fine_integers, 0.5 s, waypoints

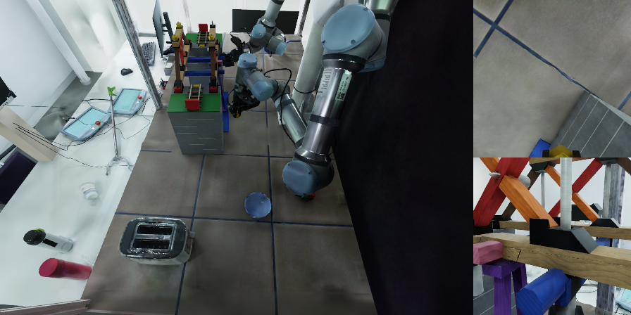R 549 -71 309, 83 53 -18, 54 -84 -1, 20. L 411 329 273, 14 -6 -99, 82 57 7, 24. Camera 384 1118 1019, 2 -57 -82, -100 -5 1
54931,-7083,30902,-20796,-6033,-17345,1983,41062,32918,27347,13886,26500,95,2401

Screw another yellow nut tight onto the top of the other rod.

54925,-7085,30895,-20812,-6054,-17332,0,36108,23880,47705,10911,26041,-304,35
